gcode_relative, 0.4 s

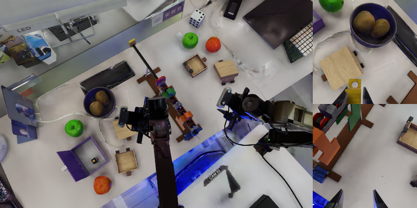R 260 -169 209, 58 20 -79, 40 -92 6, 30. L 448 128 194, 57 31 -76, 64 -75 16, 17. Camera 277 158 1062, 17 -16 -97, -63 -77 1

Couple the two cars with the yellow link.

T1 G91 G1 X7.1 Y-36.0 Z-9.8 A-0.8 B1.1 C10.1 S30.8
T2 G91 G1 X-11.3 Y-49.5 Z21.7 A0.7 B-0.4 C-10.6 S0.0
